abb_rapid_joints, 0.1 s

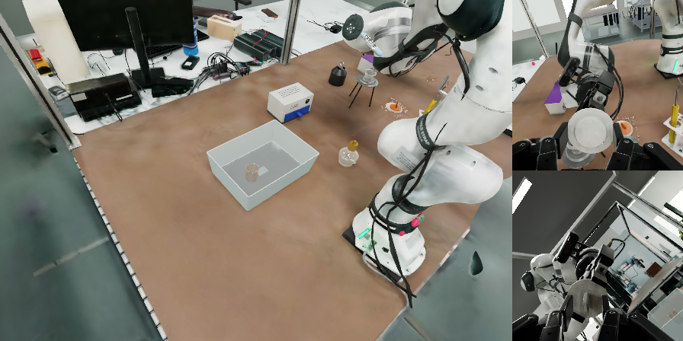R joints 22 34 14 -119 124 87 -113, 416 44 318, -4 91 42, 66 34 -67, 37. L joints -82 -7 44 -136 -91 139 135, 411 73 329, 3 -90 -43, -98 5 -17, 55. Camera -57 1133 788, 48 -45 -76, -62 -78 7
T_ROB_R: MoveAbsJ [22.4,34.2,13.5,-118.8,123.7,87.1,-112.5], vmax, fine, tool0;
T_ROB_R: g_MoveTo 37.3;
T_ROB_L: MoveAbsJ [-81.8,-6.7,44.1,-136.0,-91.0,139.4,135.2], vmax, fine, tool0;
T_ROB_L: g_MoveTo 55.1;

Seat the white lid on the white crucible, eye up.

T_ROB_R: MoveAbsJ [23.0,34.0,13.8,-118.2,124.1,88.2,-112.2], vmax, fine, tool0;
T_ROB_R: g_MoveTo 37.5;
T_ROB_L: g_MoveTo 15.0;
